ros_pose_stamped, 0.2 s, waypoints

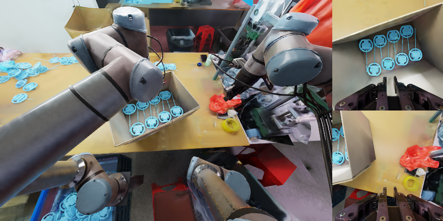R 380 -330 353, 0 0 -100, 24 -97 0, 20. L 409 92 348, 0 1 -100, 11 -99 -1, 20. Camera 75 18 755, 51 -5 -86, -5 -100 3
right_pose: {position: {x: 0.3800, y: -0.3302, z: 0.3525}, orientation: {x: 0.993, y: 0.120, z: 0.002, w: 0.001}}
right_gripper: {position: 0.0196}
left_pose: {position: {x: 0.4092, y: 0.0925, z: 0.3484}, orientation: {x: -0.998, y: -0.056, z: 0.001, w: 0.003}}
left_gripper: {position: 0.0200}

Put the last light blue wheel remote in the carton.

right_pose: {position: {x: 0.3800, y: -0.3300, z: 0.3525}, orientation: {x: 0.993, y: 0.120, z: 0.002, w: 0.000}}
right_gripper: {position: 0.0195}
left_pose: {position: {x: 0.4083, y: 0.0915, z: 0.3511}, orientation: {x: -0.998, y: -0.056, z: 0.000, w: 0.001}}
left_gripper: {position: 0.0199}
